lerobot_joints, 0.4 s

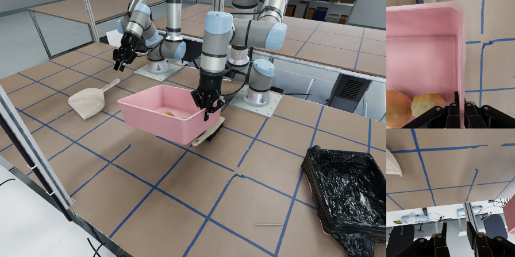R joints 100 -99 132 -175 -93 -169, 506 -164 286, 77 9 -64, -1 99 12, 34. L joints -78 -98 -91 -70 88 -165, 607 355 279, 16 0 -99, 7 100 1, 5. Camera 1158 643 763, -64 -40 -65, -53 85 0
{"right_j1.pos": 99.8, "right_j2.pos": -98.8, "right_j3.pos": 132.3, "right_j4.pos": -174.8, "right_j5.pos": -92.9, "right_j6.pos": -169.4, "right_grip.pos": 39, "left_j1.pos": -78.5, "left_j2.pos": -98.2, "left_j3.pos": -91.4, "left_j4.pos": -70.1, "left_j5.pos": 88.3, "left_j6.pos": -165.2, "left_grip.pos": 6}

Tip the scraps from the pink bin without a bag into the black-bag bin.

{"right_j1.pos": 99.8, "right_j2.pos": -98.8, "right_j3.pos": 132.3, "right_j4.pos": -174.8, "right_j5.pos": -92.9, "right_j6.pos": -169.4, "right_grip.pos": 40, "left_j1.pos": -64.1, "left_j2.pos": -100.6, "left_j3.pos": -83.0, "left_j4.pos": -69.1, "left_j5.pos": 92.2, "left_j6.pos": -147.1, "left_grip.pos": 0}
